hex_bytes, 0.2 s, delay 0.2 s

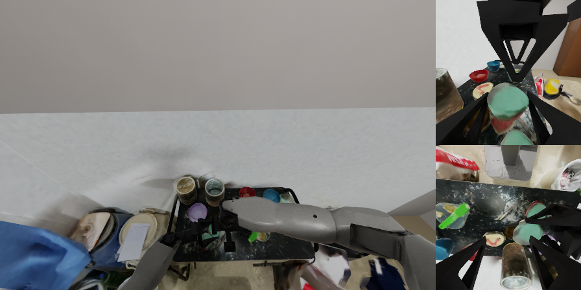R 37 726 216, 1 100 0, -100 0 -10, 81. L -17 766 222, 97 3 23, 23 1 -97, 69. Base. Camera 897, 0 67 74, 100 0 0

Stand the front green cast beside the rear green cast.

85F86A8617BA85C9523EC7ED7C06CB9AE7E07F3AF3800800800
